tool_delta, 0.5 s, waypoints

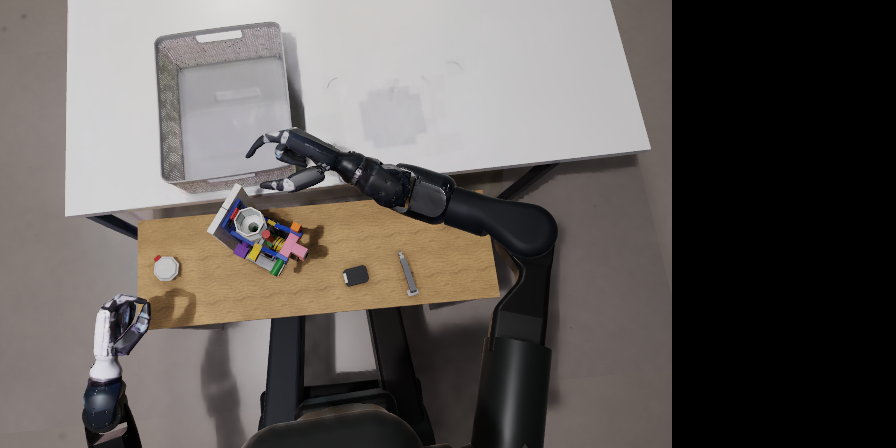R -131 744 261, -84 -22 -49, -40 -37 84, 44, tips -56 83 162, -59 144 173, -48 91 112, -66 101 104, -85 106 97. L -345 877 58, 83 -7 55, -54 -35 77, 0, tips -4 104 160, -6 136 166, 13 109 112, 26 107 111, 47 108 113. Camera 1061, -1 97 22, 100 1 0

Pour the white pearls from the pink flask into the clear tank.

R483497433492491496498m500500500 L500500500500500500499t500499500i500499500m500500500
